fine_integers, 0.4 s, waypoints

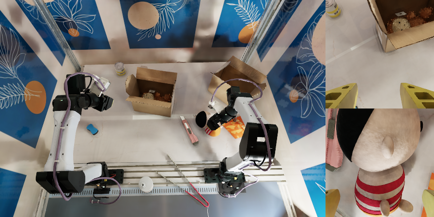R 254 -281 94, 1 30 -95, 59 -77 -23, 85. L 293 253 290, 56 -33 -76, -49 -87 1, 42. Camera -169 -5 998, 50 0 -87, -1 -100 -1
25441,-28095,9353,-27103,-8900,-1488,8546,29311,25308,29013,26961,-7086,9903,4221

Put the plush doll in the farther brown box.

25510,-26552,4045,-26145,-8458,-1119,8564,29305,25305,29003,26957,-7092,9870,4236
